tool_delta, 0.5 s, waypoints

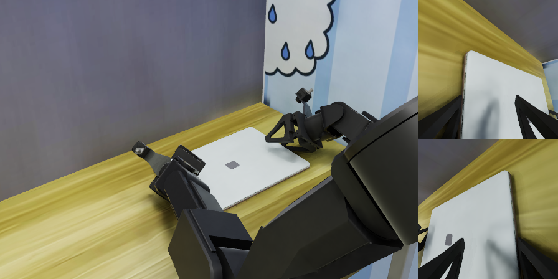R 163 704 1135, -79 55 28, 61 62 49, 64. L -68 703 1004, -4 51 86, 60 -68 43, 64. Camera 736, 0 52 85, 100 0 0

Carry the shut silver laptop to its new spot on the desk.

R500493498504502506499 L511489492501500501499
